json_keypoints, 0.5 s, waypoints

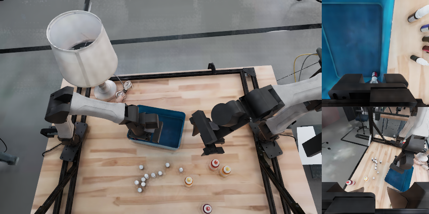R -109 -132 297, -25 71 -66, 94 33 1, 72. L 16 148 50, -1 -4 -100, -97 23 0, 13. Camera -315 -61 1001, 45 8 -89, 0 -100 -9
{"right": {"points": [-79.9, -217.2, 375.3, -152.9, -146.8, 296.3, -66.0, -116.2, 297.0]}, "left": {"points": [17.0, 152.7, 169.5, -0.1, 151.9, 49.6, 32.1, 144.4, 49.6]}}

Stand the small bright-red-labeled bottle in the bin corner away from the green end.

{"right": {"points": [-51.4, -259.4, 379.9, -109.4, -180.3, 301.4, -37.4, -162.1, 301.7]}, "left": {"points": [17.7, 149.4, 183.7, -6.9, 144.5, 63.9, 40.1, 133.5, 64.4]}}
